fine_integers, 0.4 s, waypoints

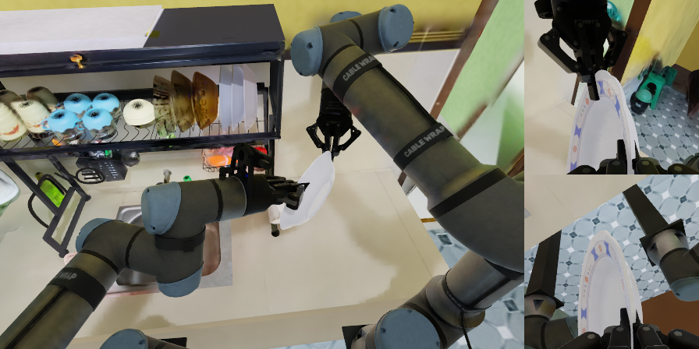R 347 -184 778, -57 12 -81, -40 -90 16, 4. L 256 -104 799, 40 -83 -39, -79 -53 30, 6. Camera -124 -4 1261, 67 -2 -74, -6 -100 -3
34679,-18388,77797,28875,-6899,-9584,447,25634,-10410,79940,19756,-8176,10631,585

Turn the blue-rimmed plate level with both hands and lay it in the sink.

34069,-18554,77797,30444,-6679,-8770,0,25023,-10576,79740,20206,-9463,11482,28
